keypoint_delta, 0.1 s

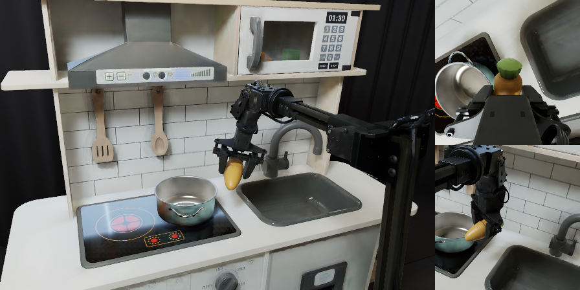R 45 301 637, -17 98 14, 98 18 -5, 37. Camera 396, 1 37 93, 100 -4 0

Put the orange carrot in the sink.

R542525543529510478503499490
